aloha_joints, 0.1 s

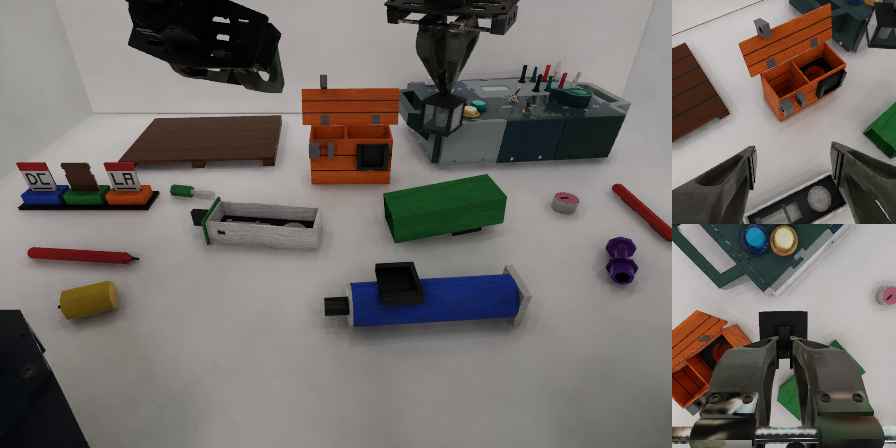R joints 29 22 3 -18 61 75, 431 -117 160, 20 -18 -96, -62 -79 1, 8. L joints -26 -11 57 21 -9 -19, 327 118 195, 68 -39 -63, -50 -87 -1, 48. Camera -111 29 324, 80 1 -60, 0 -100 -1
[-0.457, -0.191, 1.001, 0.362, -0.151, -0.323, 0.71, 0.505, 0.379, 0.046, -0.320, 1.070, 1.315, 0.12]

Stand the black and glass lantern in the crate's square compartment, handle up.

[-0.461, -0.180, 1.005, 0.357, -0.143, -0.325, 0.74, 0.567, 0.417, -0.048, -0.305, 1.103, 1.229, 0.00]
